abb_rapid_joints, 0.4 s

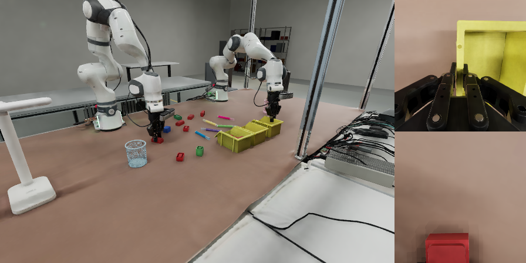R joints 10 8 6 -157 -4 166 -5, 378 -412 20, 0 0 -100, 43 -90 0, 31. L joints -20 48 -7 -78 9 138 -25, 713 208 72, 14 -8 -99, -6 -100 7, 10. Camera 1295 -925 505, -69 61 -40, 66 75 0
T_ROB_R: MoveAbsJ [9.6,8.3,5.8,-156.9,-3.7,166.1,-4.9], vmax, fine, tool0;
T_ROB_R: g_MoveTo 31.2;
T_ROB_L: MoveAbsJ [-19.7,48.3,-7.2,-78.2,8.7,137.9,-25.1], vmax, fine, tool0;
T_ROB_L: g_MoveTo 10.2;

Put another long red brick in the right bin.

T_ROB_R: MoveAbsJ [8.7,1.7,7.6,-156.9,-1.0,159.6,-7.5], vmax, fine, tool0;
T_ROB_R: g_MoveTo 0.3;
T_ROB_L: g_MoveTo 0.4;
